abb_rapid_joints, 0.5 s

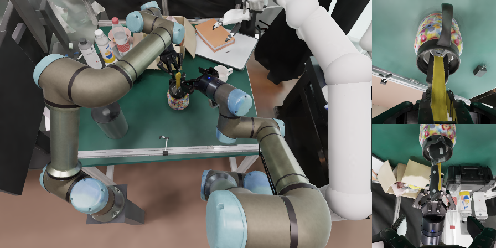R joints 82 -111 145 -182 -56 -21, 445 -79 325, 77 47 -44, -53 85 -3, 88. L joints 61 -54 64 -74 -126 128, 537 -20 210, -60 -33 -73, 53 -85 -4, 24. Camera -159 -33 1054, 46 -2 -89, -5 -100 0
T_ROB_R: MoveAbsJ [82.0,-111.4,145.1,-182.1,-56.1,-20.7], vmax, fine, tool0;
T_ROB_R: g_MoveTo 87.6;
T_ROB_L: MoveAbsJ [60.9,-53.7,64.4,-74.3,-125.8,127.9], vmax, fine, tool0;
T_ROB_L: g_MoveTo 24.4;

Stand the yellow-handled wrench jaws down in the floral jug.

T_ROB_R: g_MoveTo 87.3;
T_ROB_L: MoveAbsJ [61.2,-52.6,65.7,-76.3,-125.9,128.3], vmax, fine, tool0;
T_ROB_L: g_MoveTo 0.0;
